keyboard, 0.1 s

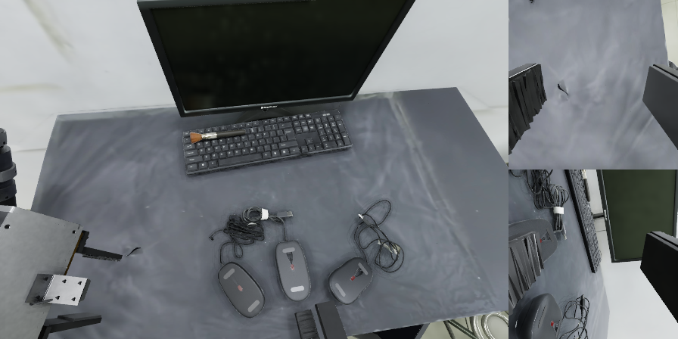R 112 424 -51, -18 20 96, 17 -96 23, 72. L -212 396 -8, 25 97 -3, -11 0 -99, 72. Camera 555, 4 91 42, 100 -4 0

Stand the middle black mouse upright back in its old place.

R> f7 s1 k3 e2 j11
